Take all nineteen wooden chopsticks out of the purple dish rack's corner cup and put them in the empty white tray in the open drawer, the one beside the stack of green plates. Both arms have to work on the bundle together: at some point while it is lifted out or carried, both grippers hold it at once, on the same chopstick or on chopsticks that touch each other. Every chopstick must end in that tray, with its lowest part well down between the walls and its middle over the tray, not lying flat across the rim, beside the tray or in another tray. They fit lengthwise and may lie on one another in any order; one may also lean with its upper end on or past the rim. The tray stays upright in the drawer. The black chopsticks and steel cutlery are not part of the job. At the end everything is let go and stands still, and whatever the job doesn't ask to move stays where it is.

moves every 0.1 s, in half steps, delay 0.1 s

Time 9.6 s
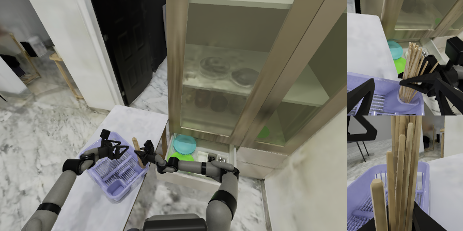C548 R444702369411509544545522586015e568686325 L435680365567545560575465443075e410636250

R497486502 L489492498499500498500
R498486504 L486490497
R497484502e498480504 L486490497
R497486502e498480504 L492492498
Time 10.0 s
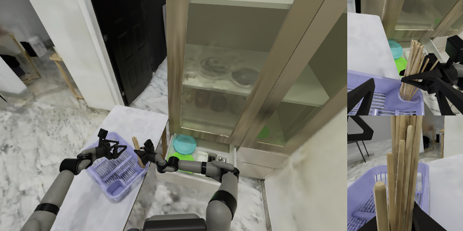C548 R444700370411509544545523586015e568685326 L433679364567545560574464443075e410636250

R497490499 L496494501
R497496499 L498496501
L498496501
L498496501
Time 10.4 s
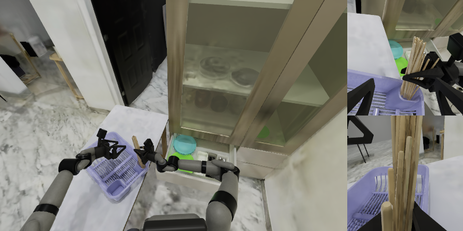C548 R444699370411508544545522586015e568684326 L432679364567545560574464444075e410636250

L498496501
hold
hold
hold
R498484504
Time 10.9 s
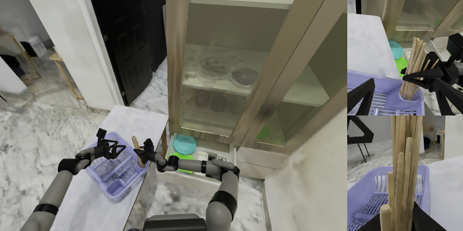C548 R444699370411508544545522587014e568683326 L432678364567544560574464443075e410636250

R497468507
R495452511
R492440510
R493446507
